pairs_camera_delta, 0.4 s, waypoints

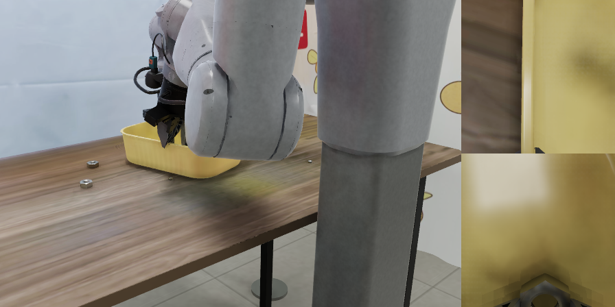R -113 -9 1052, 1 95 31, 85 -17 50, 21. L -120 -17 938, -29 75 59, 53 -39 75, 4. Camera 337, 0 -95 -31

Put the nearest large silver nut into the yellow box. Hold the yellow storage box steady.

R: position x=+1 y=-11 z=-4 rotation rx=+0.0 ry=-0.1 rz=-0.1 grip=+10 | L: position x=+0 y=+0 z=+0 rotation rx=+0.1 ry=+0.0 rz=+0.0 grip=+17
